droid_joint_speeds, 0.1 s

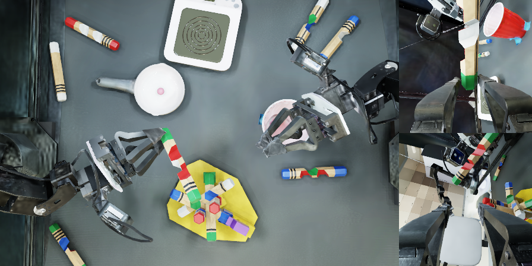R joints -35 -9 50 -71 -69 117, 27 -79 253, -46 89 -3, 30 12 -95, 35. L joints -18 -16 60 -61 -52 111, 43 98 216, 42 -89 -16, -37 -1 -93, 21. Camera 7 -5 863, 7 6 -100, 0 -100 -6

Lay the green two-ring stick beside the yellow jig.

[0.20, -0.38, 0.28, 0.34, 0.44, -0.55, 0.43, 0.20, -0.37, 0.24, 0.39, 0.72, -0.57, 1.00]
